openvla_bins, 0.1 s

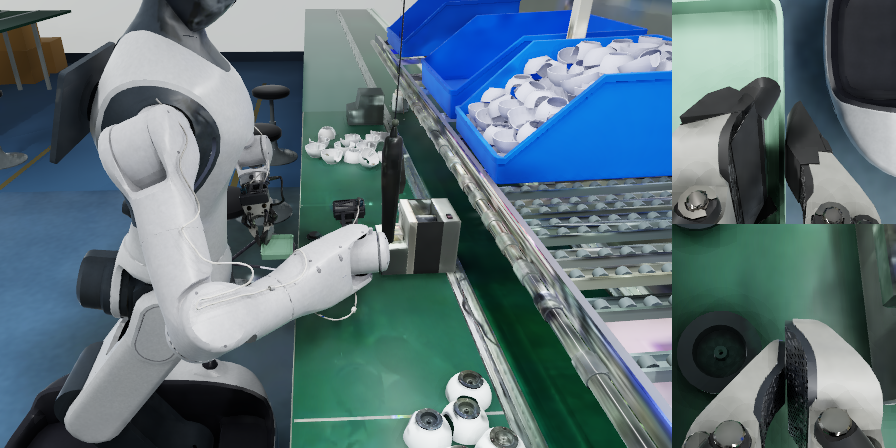R 55 73 1210, 5 8 100, 99 -10 -4, 0. L -190 46 1350, 15 97 -20, -99 16 3, 2. Camera 680, 0 -88 -47

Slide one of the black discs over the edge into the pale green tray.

128 129 127 127 128 128 0 129 130 123 126 128 128 0
